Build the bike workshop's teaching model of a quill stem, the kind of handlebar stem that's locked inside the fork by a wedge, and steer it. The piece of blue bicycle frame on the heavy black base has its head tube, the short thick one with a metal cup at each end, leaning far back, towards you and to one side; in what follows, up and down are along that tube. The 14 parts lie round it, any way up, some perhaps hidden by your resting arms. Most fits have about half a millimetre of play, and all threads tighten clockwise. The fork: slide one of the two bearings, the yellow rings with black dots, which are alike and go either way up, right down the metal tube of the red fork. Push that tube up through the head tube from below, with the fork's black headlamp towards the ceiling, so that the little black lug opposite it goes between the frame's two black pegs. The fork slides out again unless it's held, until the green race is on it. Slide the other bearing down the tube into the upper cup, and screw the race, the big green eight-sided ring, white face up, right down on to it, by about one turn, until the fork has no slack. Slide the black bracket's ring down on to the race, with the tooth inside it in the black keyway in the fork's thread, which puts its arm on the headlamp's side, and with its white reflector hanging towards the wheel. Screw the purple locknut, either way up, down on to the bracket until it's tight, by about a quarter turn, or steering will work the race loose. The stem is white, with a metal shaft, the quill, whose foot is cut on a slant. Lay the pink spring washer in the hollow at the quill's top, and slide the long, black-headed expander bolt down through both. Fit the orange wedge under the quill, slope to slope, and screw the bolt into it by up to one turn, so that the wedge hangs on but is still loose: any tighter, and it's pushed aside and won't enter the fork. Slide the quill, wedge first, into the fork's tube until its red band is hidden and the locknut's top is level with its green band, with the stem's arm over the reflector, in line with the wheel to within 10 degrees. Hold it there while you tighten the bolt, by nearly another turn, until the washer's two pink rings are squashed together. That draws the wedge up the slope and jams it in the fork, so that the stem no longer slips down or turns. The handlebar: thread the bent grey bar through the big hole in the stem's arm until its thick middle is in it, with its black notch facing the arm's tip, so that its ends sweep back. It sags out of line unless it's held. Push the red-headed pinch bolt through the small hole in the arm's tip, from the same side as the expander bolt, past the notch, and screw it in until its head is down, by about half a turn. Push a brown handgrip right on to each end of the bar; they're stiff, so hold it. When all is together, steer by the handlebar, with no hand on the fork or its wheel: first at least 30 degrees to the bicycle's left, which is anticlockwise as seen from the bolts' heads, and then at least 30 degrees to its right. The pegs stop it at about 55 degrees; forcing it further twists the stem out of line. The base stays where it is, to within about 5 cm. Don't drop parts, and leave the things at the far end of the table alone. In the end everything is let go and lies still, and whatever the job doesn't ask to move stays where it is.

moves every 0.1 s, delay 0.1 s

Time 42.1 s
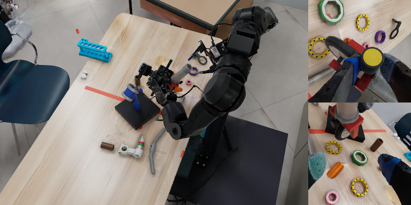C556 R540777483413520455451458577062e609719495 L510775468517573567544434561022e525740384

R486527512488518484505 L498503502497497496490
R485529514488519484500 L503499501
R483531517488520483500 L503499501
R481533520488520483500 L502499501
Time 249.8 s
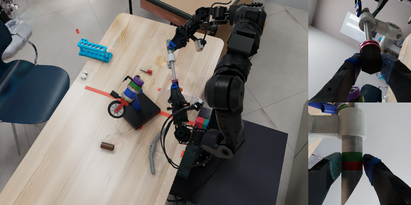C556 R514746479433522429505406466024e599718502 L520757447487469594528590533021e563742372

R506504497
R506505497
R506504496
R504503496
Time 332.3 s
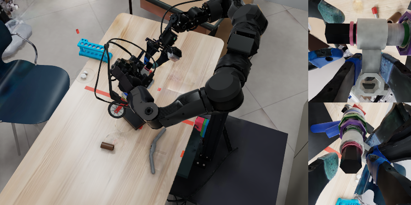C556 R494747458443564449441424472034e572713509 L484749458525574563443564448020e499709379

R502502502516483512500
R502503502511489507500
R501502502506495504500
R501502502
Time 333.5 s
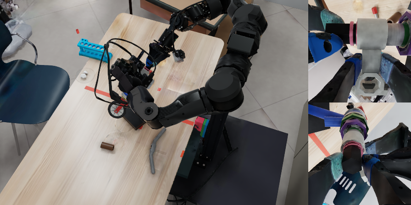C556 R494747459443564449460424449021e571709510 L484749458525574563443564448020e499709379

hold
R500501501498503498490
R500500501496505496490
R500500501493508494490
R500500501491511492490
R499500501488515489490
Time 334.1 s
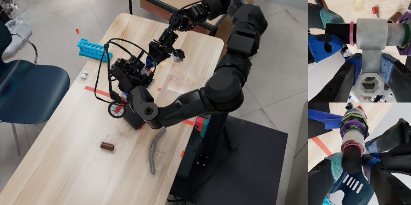C556 R494747459443564449449423461021e571710510 L484749458525574563443564448020e499709379

R499500501486517487490
R500500500486517487490e500500500
R500500501486517487490e499497501
R500501501487516486490
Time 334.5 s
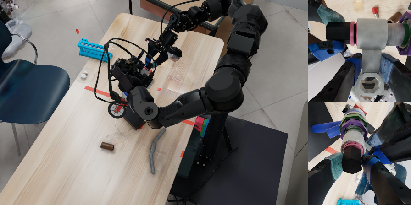C556 R494748458443564449429430492021e572712509 L484749458525574563443564448020e499709379

R500502501487516486490
R500501501486517487490
R500501501486517487490e500496502
R500501501486517486490e498493503
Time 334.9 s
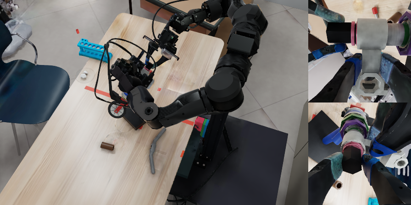C556 R494748458443565449419445520021e572712509 L484749458525574563443564448020e499709379

R501502501487516486490
R501502501487516487490
R501502501486516486490
R501501501486517486490
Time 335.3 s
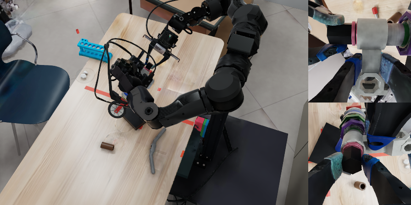C556 R494748458443565449420472553021e571711509 L484749458525574563443564448020e499709379

R501501501486517486490
R501501501487516486490
R501502501487516486490
R501501501486516486490
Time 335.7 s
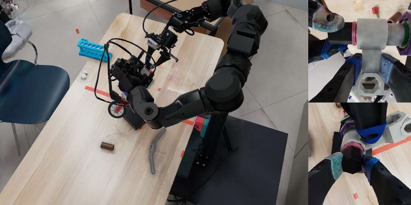C556 R494748458444565449431496572021e571712509 L484749458525574563443564448020e499709379

R502501500486516486490
R502501500486517485490
R502501500485517485490
R502501501492509491490
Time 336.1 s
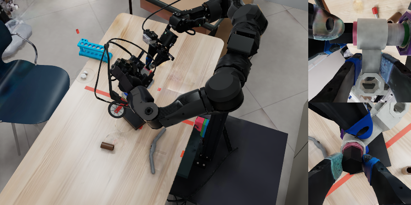C556 R494748458444565449452525584021e572714508 L484749458525574563443564448020e499709379

R502501500498502497490e502507497
R502500500e502506497
hold
hold
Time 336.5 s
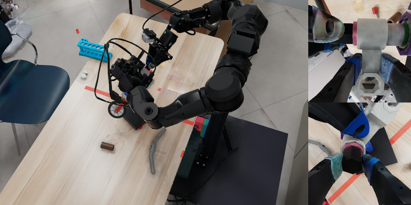C556 R494748458444565449458530585021e572715507 L484749458525574563443564448020e499709379

hold
R502501500
hold
R502501499498502497490
R501501499496504495490
R501501499495506494490
R501501499494506494490e502513493
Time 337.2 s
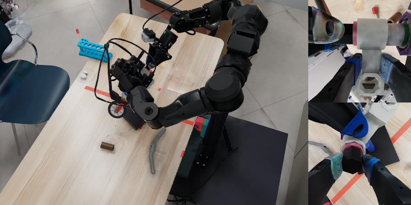C556 R494748458444565449463535586021e572717507 L484749458525574563443564448020e499709379

R501501499494506494490e503516491
R501501500493507493490
R501501500494507493490
R502501500494507494490
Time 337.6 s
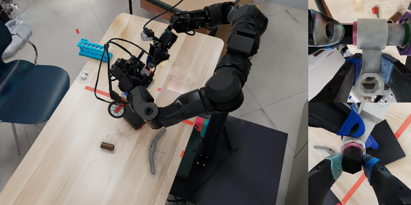C556 R494748458444566449473543586021e573720505 L484749458525574563443564448020e499709379

R500500500500500500490
R500500500500500500490
hold
hold
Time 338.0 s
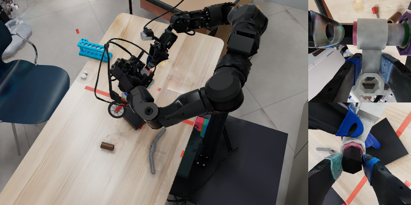C556 R494748458444565449475545586022e573720505 L484749458525574563443564448020e499709379

R500500500500500499516 L500500500500500500516
R500500500500500499516 L500500500500500500516
R501500500500500500512 L500500500500500500512
hold
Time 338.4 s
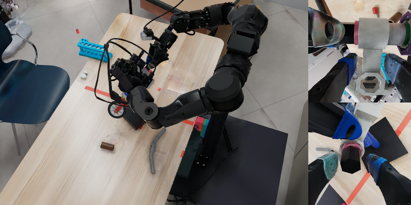C556 R494748458444566450476545586036e573720505 L484749458525573563443564448034e499709379

hold
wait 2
R507493506 L498493493
R514485512 L495485486
R524495505503496505500 L493477479503498497500
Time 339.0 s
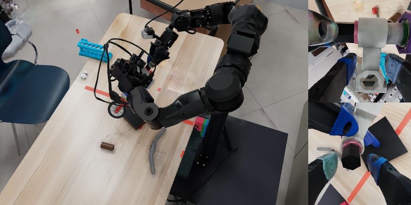C556 R495746460444566450476546586036e575719505 L483748457526574563443564448034e499709377

R532509492506492510500e536502498 L494474476505496493500
R531529476509487511500e529513490 L498479473508492486500
R522537466510485514500 L501483474511488480500
R514541458510484512500 L504489472511487477500
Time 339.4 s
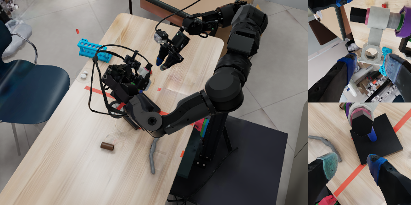C556 R505754456439562450456526586036e585721504 L482736446530559575463579452034e502707366

R511544455510484510500 L505490471511488477500
R503543457509485509500 L504488472512488478500
R501545459510486506500 L504489473512488478500
R498544459509487505500 L504489473511488477500
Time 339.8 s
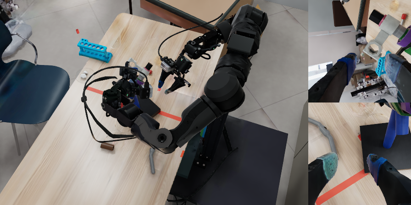C556 R507771439442562447436505577036e582730496 L483729435531533589499594466034e510709355

R498543458508488504500 L504489472511488477500
R497542459508489503500 L504489472511488477500
R498543459507490502500 L504490472511488477500
R497543460506491502500e482516461 L504489472511487477505
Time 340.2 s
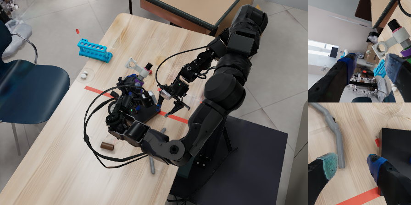C556 R506788422447564445425493565036e574738484 L484723424522506597536592487034e518707346

R498544461506491500500e482513456 L504490472511487477505
R501527476503495499500 L505490472511488477500
R502510493 L505490472511488477500
R501502501 L505497484506494486500
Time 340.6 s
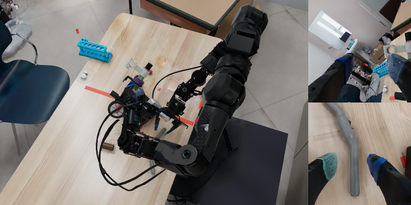C556 R505798412450566444420489559036e569742473 L484716414503485599561578510039e525701339

L505504496500500496500
L503503501
L502502501
L502502501
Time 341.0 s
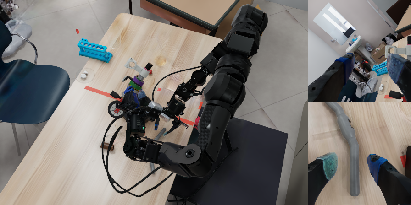C556 R505799412450567444420489559036e569742473 L485716411498483599566573514039e527698337

L501502501
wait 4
R498508499
R496515500
R496516499
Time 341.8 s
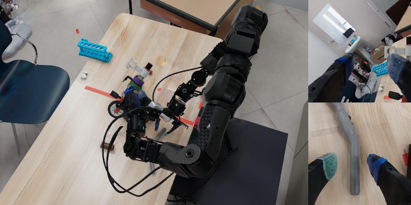C556 R505802412451567445420489559036e568742472 L485716411499483598567573514039e527698338

R496507498
R496505497
R496505495
R496505495
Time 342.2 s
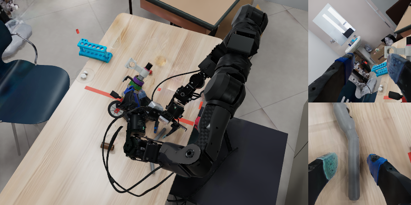C556 R504805412450567445420489559036e566742470 L485716411499483598567573514039e527698338

R496505495
R496503496
R496502496
R496503496
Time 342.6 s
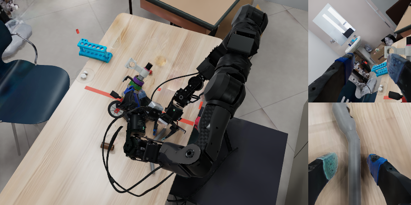C556 R503808411451567445420490559036e564742467 L485716411499483598567573514039e527698338

R497502497
R499502499
R500502500501499499464
R500502500501499499464
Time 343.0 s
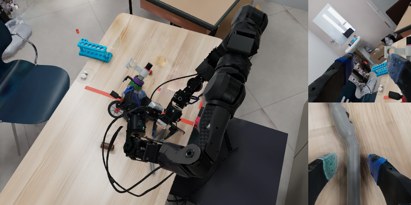C556 R503808410451566443419490558021e563742466 L485716411499483598567573514039e527698338

R499501501501500500479e503501497
R500501501501500500486e503501497
R501501501500502499486
R501501500500501499486
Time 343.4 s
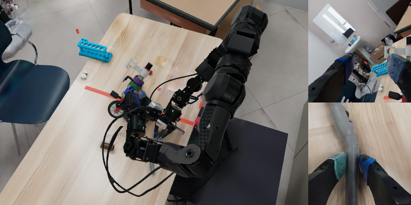C556 R502808410451566444419489558015e563742465 L485716411499483598567573514039e527698338

hold
hold
hold
hold
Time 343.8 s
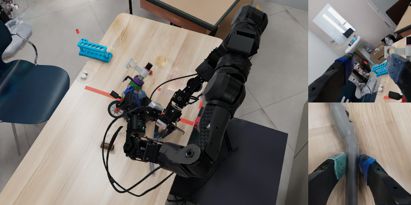C556 R502808410451567444419489558015e564742465 L485716411499483598567573514039e527698338

R501485501
R501470502500499501490
R499470501498499502490
R500468504495499504490
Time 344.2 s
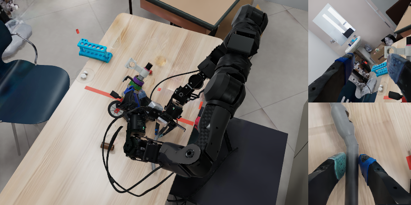C556 R503803412452569446419489558015e567742469 L485716411499483598567573514039e527698338

R505465510494498504490
R506463515495497504490
R502474507496498504490
R500473506495498505490
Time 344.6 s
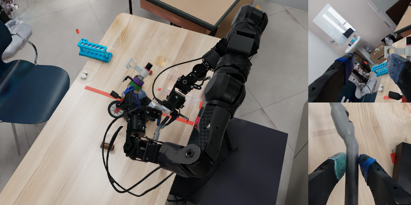C556 R505792416451565442418488556015e572741478 L485716411499483598567573514039e527698338

R503468510495498505490
R502463516495498506490
R501474508495498505490
R501473508495498505490
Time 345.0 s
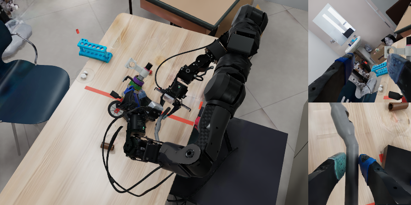C556 R506781422449559438417486555015e576738486 L485716411499483598567573514039e527698338

R502466511494497506490
R500461515493497508490
R499473509495498506490
R499473509495498506490
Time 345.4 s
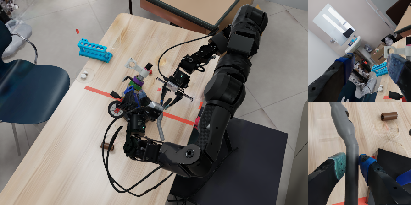C556 R508772426448553433417485553015e579735491 L485716411499483598567573514039e527698338

R499465511494497507490
R497460516494498509490
R497471509495498507490
R497472508495498507490
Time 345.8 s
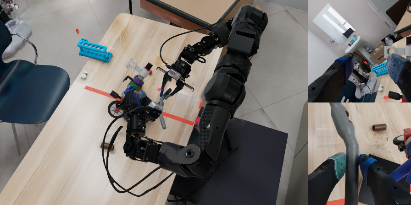C556 R508762432446545429416482552015e582730496 L485716411499483598567573514039e527698338

R496465511493497509490
R493459516493497511490
R494473510495498508490
R491473507495498508490
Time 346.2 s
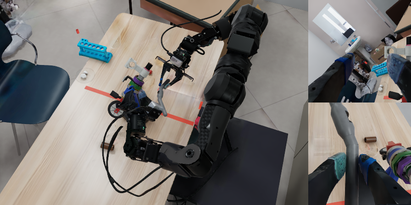C556 R506750437444534424417477551015e582726501 L485716411499483598567573514039e527698338

R488467508493497510490
R483461512492498512490e490489510
R489475509495499508490e491488510
R485479504496498508490
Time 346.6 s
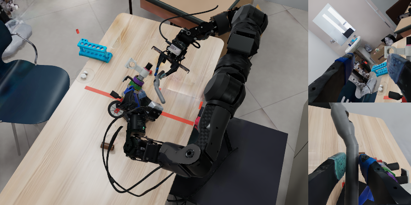C556 R501739440443521420419471550015e579724502 L485716411499483598567573514039e527698338

R478476502494497509490
R474471502493498511490
R481478502495499508490
R483484499496499506490e482495501
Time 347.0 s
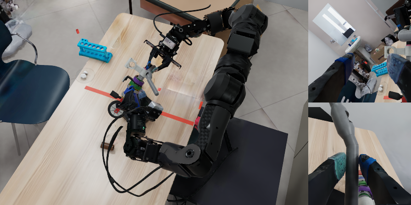C556 R493732441443511418421466551015e573724502 L485716411499483598567573514039e527698338

R483487496497499506490e480494501
R484489495497499506490
R487491496497498505490
R489492497497499504490
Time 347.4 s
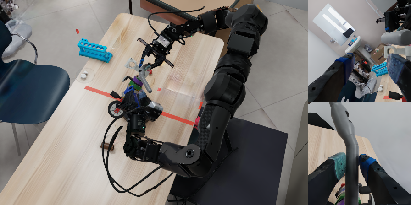C556 R487730441443506418423462551015e568723502 L485716411499483598567573514039e527698338

R492491497498499503490e489493502
R494492496498498503490e490491503
R494492498498499503490
R493493499498500503490
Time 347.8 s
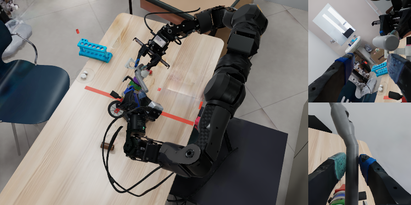C556 R484729440444504418423461551015e564722501 L485716411499483598567573514039e527698338

R494492496497499503490
R496492497498499503490
R499494498e495494503 L501500500500500500515
R500494499e496493503 L500500500500500500515
